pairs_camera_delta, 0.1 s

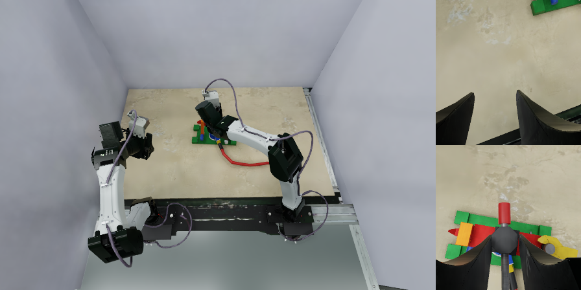R -21 -135 974, -6 -52 85, 99 -15 -2, 30. L -294 11 848, 26 -26 93, 94 30 -18, 50. Camera 966, -1 -48 -88

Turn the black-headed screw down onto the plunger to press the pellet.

R: position x=+5 y=+1 z=+1 rotation rx=+2.0 ry=+6.6 rz=+15.2 grip=-30 | L: position x=+0 y=+0 z=+0 rotation rx=+0.0 ry=+0.1 rz=+0.0 grip=+1
